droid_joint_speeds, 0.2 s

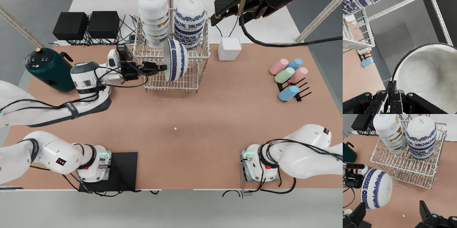R joints 44 -26 10 -95 -2 103 39, 283 -119 700, 42 37 -83, 32 -91 -25, 89. L joints -28 -24 -12 -148 -122 123 65, 335 55 472, 11 -99 1, -39 -4 92, 4. Camera -55 18 936, 36 1 -93, -1 -100 -2

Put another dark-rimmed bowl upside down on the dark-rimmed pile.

[0.00, -0.04, -0.02, -0.12, 0.03, 0.09, 0.00, 0.00, -0.07, 0.24, -0.12, 0.26, -0.28, 0.01, 0.21, 1.00]
